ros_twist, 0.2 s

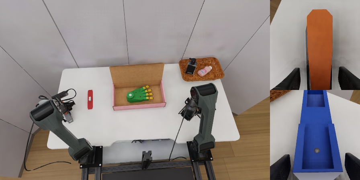R 284 -414 29, 50 -66 -57, -79 -62 2, 74. L 285 493 27, 21 11 -97, 48 -88 1, 52. Camera -147 23 1051, 48 0 -88, -4 -100 -2

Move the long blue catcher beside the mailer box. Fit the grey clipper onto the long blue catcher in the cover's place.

right_twist: {linear: {x: 0.000, y: 0.000, z: 0.000}, angular: {x: 0.00, y: 0.00, z: 0.00}}
right_gripper: {position: 0.075}
left_twist: {linear: {x: 0.000, y: 0.001, z: -0.001}, angular: {x: 0.00, y: 0.00, z: 0.00}}
left_gripper: {position: 0.053}
